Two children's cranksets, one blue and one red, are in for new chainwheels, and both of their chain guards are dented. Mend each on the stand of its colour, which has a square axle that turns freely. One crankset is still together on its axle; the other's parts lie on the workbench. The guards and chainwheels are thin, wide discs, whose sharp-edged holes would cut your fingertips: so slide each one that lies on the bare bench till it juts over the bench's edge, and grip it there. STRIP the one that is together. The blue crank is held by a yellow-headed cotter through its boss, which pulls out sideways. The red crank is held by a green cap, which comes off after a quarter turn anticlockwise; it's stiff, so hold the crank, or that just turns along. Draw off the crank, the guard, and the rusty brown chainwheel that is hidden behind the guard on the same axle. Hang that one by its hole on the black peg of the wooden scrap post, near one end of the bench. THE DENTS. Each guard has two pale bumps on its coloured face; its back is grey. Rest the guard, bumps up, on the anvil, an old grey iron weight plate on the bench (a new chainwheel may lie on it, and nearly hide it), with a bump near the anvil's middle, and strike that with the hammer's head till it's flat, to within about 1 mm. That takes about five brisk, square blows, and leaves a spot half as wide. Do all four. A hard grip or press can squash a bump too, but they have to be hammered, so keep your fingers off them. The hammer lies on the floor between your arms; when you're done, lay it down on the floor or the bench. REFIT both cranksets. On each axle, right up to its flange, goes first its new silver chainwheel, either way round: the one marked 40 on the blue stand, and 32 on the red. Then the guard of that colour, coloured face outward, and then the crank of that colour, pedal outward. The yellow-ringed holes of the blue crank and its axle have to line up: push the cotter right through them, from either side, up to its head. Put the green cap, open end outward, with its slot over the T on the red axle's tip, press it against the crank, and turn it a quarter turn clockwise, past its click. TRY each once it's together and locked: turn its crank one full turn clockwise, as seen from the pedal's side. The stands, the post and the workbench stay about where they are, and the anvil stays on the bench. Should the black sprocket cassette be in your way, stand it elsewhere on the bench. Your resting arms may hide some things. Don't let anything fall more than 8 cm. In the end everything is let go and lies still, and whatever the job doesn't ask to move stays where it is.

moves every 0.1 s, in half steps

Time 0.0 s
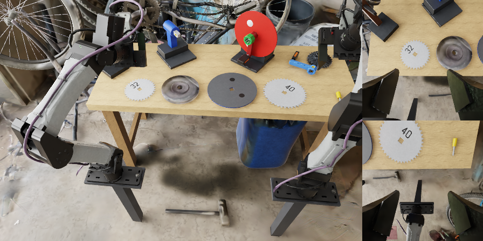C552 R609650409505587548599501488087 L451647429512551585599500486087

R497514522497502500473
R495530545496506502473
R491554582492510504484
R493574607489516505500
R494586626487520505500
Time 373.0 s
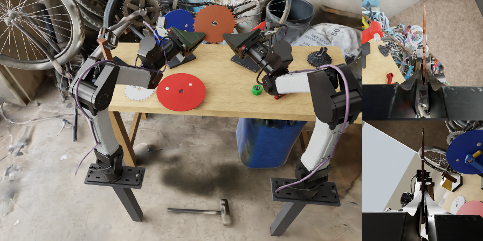C552 R529641448438463569507586551003 L509640449577464553495414450007

L498496499503500500490
hold
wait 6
R498498499503500500519
R500498500503500500519
R500500500501500498516
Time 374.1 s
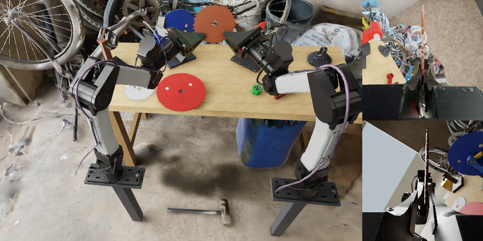C552 R530640448438461569506585553021 L509640449577464553495414449003

R498506503
R499510504
R499510504
R499508504
R512516494
R523522482
R531526473
R537522462497498498500
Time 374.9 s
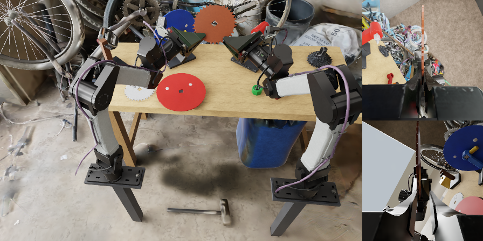C552 R530645447437465570507587549022 L510640449577464553495414449003

R533498467
R526488474
R515486482
R513488482
R513488485
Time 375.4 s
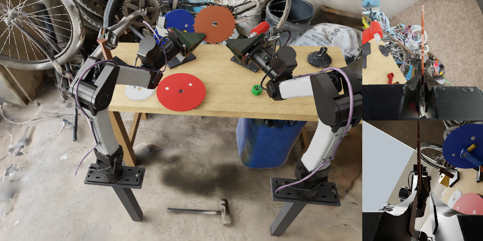C552 R532645445437466569508587550022 L510640449577464553496414449003

R513488485
R514488488
R509490491
R503494495
hold
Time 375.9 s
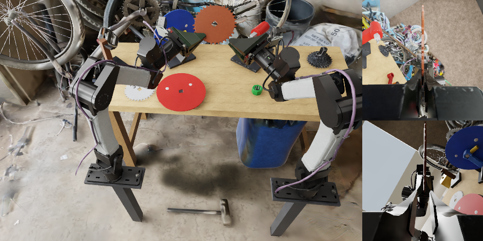C552 R534643443437464569507585551022 L510640449577464553495414449003

hold
hold
hold
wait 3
R487516491501502498500 L469510502504496508497
R474530482502504497500 L438518505511492515497
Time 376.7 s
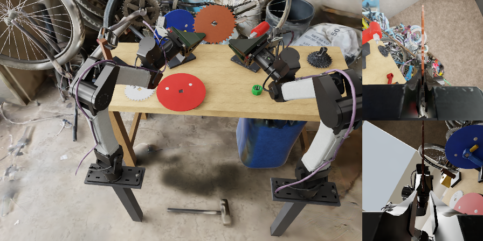C552 R534645442437464569507586550022 L508640449577464553496414449003

R462540478505508496500 L394534501520488527497
R453538477508510496500 L363540496531484536497
R440540487511516495500 L348544486538484547497
R431550498512522494500 L350550477542486552497
R399560514510526490500 L352560474542488559497
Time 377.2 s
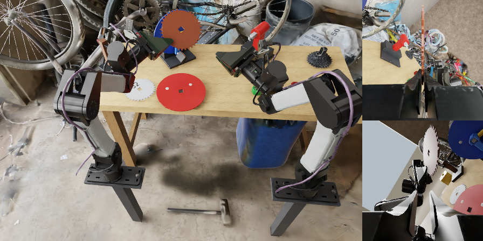C552 R520651435436463567508584554022 L478645451575470559521426436003

R380568528505532486500 L354572475538488561497
R367554543504536483500 L355576480534488563497
R363528555508538486500 L354580485531488564497
R365520563506540485500 L353582494528488564497
R361538566498542479500 L354586499524488563497
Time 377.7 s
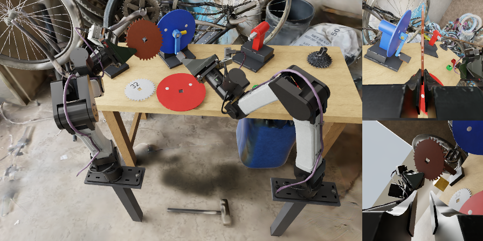C552 R491656437441462571518580557022 L445654450573481565555459427003

R356558565491542474500 L356588516522486562497
R353570563489540470500 L360590536521484561497
R352580560489540468500 L379582554518484554497
R352588557487540466500 L395574558515482548497
R363598552489538468500 L428562547507488535497
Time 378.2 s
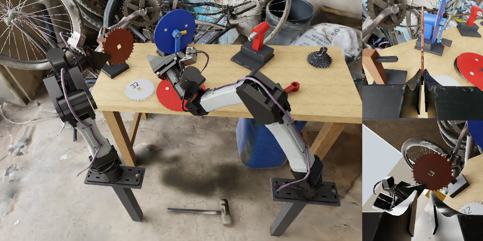C552 R460656445452464580531578554022 L420663457568492573573497432003

R373606545489534468500 L446554538501492523497
R400612537489530468500 L458548532495496511497
R421610532490526469500 L462544529490498503497
R454596524490518473500 L473540520488498499497
R475582514492514477500 L482534512488500496497
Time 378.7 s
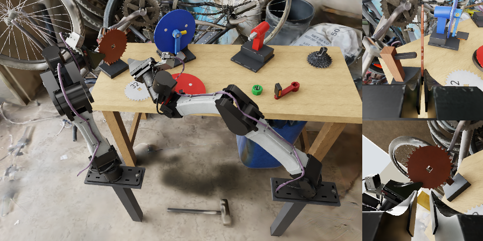C552 R444663450460468586542577548022 L414667463566495575575507435003

R487572508492510480500 L489530505486500495497
R487562505493508483500 L490530503486500495497
R483562503494506484500 L490530503486500495497
R483560503494504484500 L490532503486500495497
R486554500495504487500 L493530503486500495497
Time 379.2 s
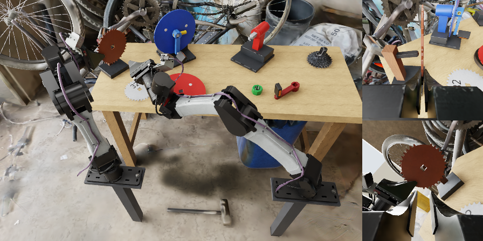C552 R444668451461472588548575546022 L413668464565496576576506435003

R488542496495502489500 L497524500489500495497
R492518497 L501516498491502496497
L501508498495502497497
R503486502 L501504498
R503490502
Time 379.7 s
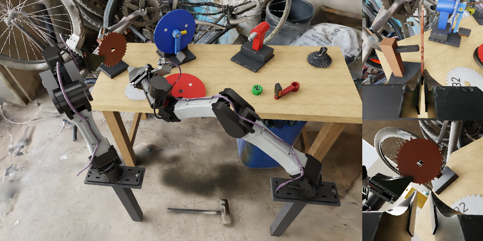C552 R442673450460475588551574544022 L412671464565498576576502435003

R503494502
R503494502
R503494502
R503494502
R503494502
R502494501
R502494501
R502494501
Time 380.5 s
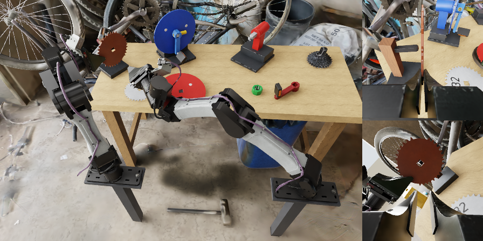C552 R442673450460475588551574544022 L412671463566498575575502434003

R502494501
R503496500
R501496498
R501496498
hold
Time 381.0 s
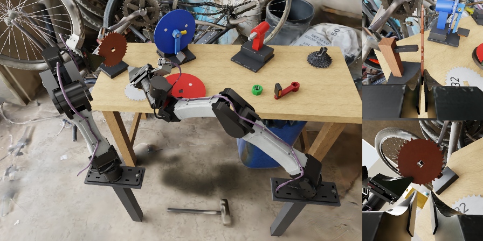C552 R442672450461475588551574544022 L412670463566498575575501434003

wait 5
L499504502498498499497
L497506505498494499497
L495506507497494500497
L497506508497494500497
L496506509499492502497
L494506513499490502497
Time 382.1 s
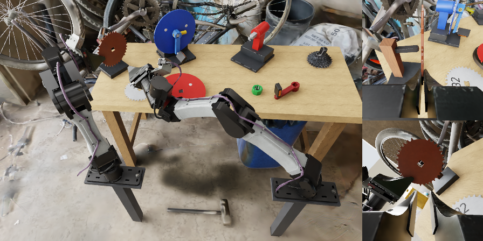C552 R442672450461474588551574544022 L412670464565498576576502435003

L492506514499488502497
L494506515499488502497
L496506512499490502497
L496506509499492502497
L497506508
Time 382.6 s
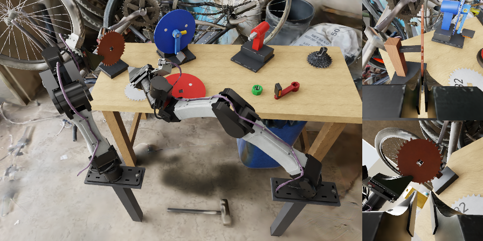C552 R442673450461475588551574544022 L411670465563498578578502437003

L498506506
R500496500 L500506507
L498506506
R500496500 L499506504
L504506501
L506504499
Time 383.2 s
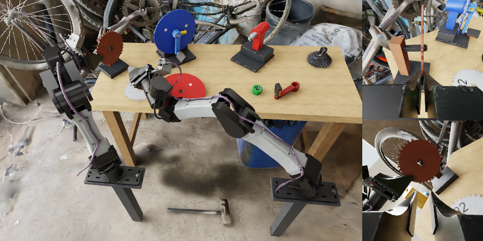C552 R442673450461475588551574544022 L410671466560498580580503441003

L507502497
L506500495
L505500496
L505500496
L505498496
L504498498
L502498497
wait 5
L495502504
L489506509
L484506513
L480506518
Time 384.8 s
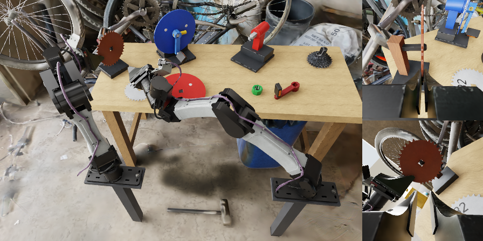C552 R442673450461475588551574544022 L410672466560499580580502440003

L478504521
L478500521
L481498516
L484498513
L485498511
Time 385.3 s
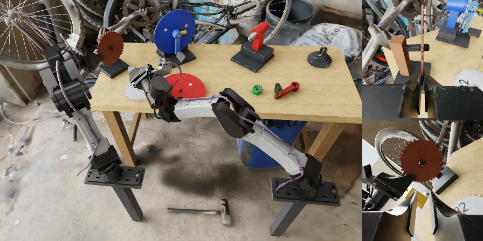C552 R442673450461475588551574544022 L410672468560499580580502440003

L485498511
L485498511
L487498508
L490500503
L494500501
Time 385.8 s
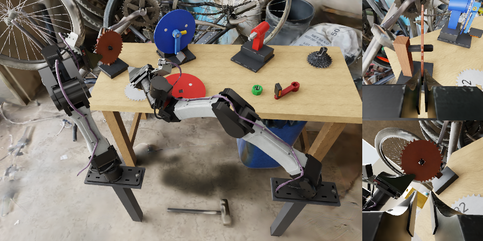C552 R442672450461475588551574544022 L408672469561499580580502439003

hold
hold
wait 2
L494500505
L487500511
L489500509
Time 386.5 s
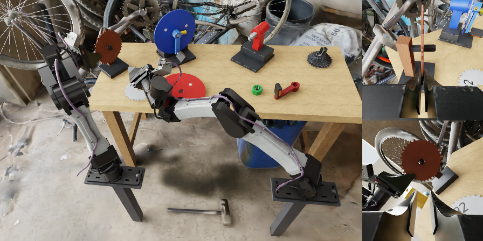C552 R442672450461475588551574544022 L407672470561499580580502440003

L494500505
hold
hold
hold
L503500500500500500529
L500500500500500500529
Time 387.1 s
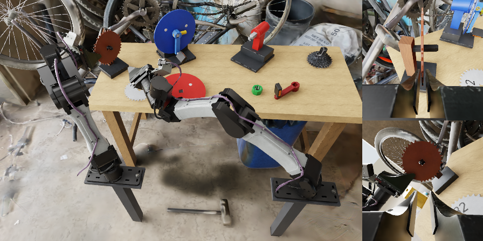C552 R442673450461475588551574544022 L406672470560499580580503440020

L501502498500500500522
L503504500
L501504498
L501504498
L503504500
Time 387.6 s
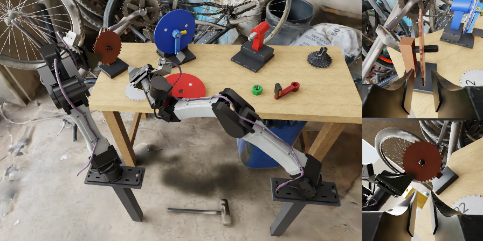C552 R442672450461475588551574544022 L406671471560498580580503440031

L489504480
L477506464
L467506452
L470506445
L490498459
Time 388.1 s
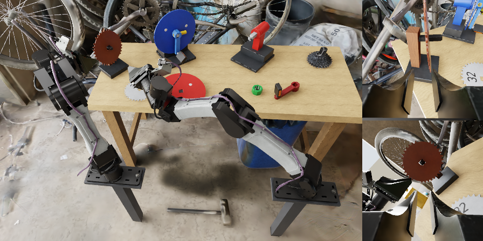C552 R442672450461475588551574544022 L399673465559499581581502441031

L505492472
L513488482
L513488485
L512490486
L509490487
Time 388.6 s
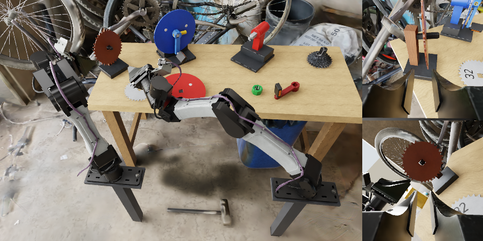C552 R442672450461475588551574544022 L400673464560499580580503440031

L507492490
L503496495
L502502497
L501504498
hold
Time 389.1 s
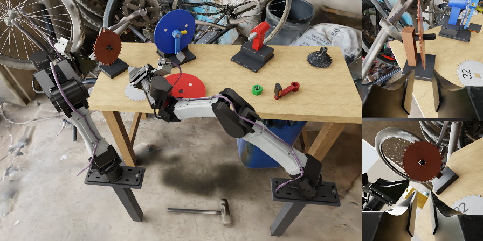C552 R442672450461475588551574544022 L400672463561498580580503439031

hold
hold
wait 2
R515490489 L493472493498498503529
R532480476 L489446485494496505529
R557466457 L496400495487494511517
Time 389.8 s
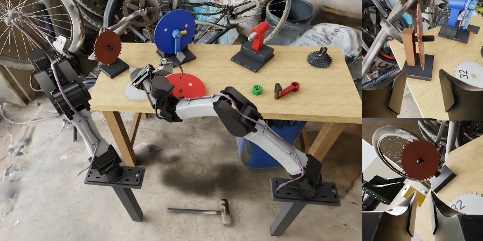C552 R445673449460477589553573543022 L400667461560500580580502440059

R576444444 L503368510486494517500
R583434438504500508500 L535372537475492519500
R581434435506500509500 L566404556460490516500
R563452442506500509500 L603454573445488512500
R547472450504498505500 L610492580436484511500
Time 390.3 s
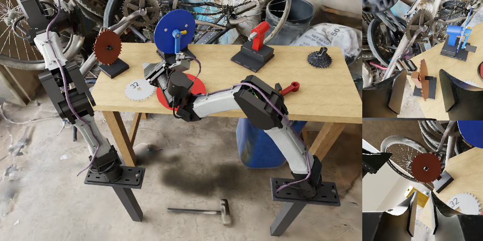C552 R460659439461475589551574544022 L413630470558511581579515441059

R525496468 L613556580425480513500
R511512481 L613598575418476515500
R502518487 L604648547410470520500
R501520488 L591674520406466522500
R500516490 L558702487405458523500
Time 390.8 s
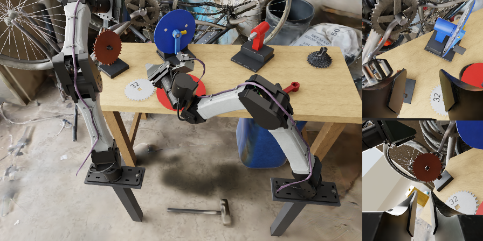C552 R463659436460475588551574544022 L440641483550548572583498444059

R500506493 L534710470407456525500
L512708452409454529500
L506708443408454533500
L504694442413456536500
L504676442417460537500
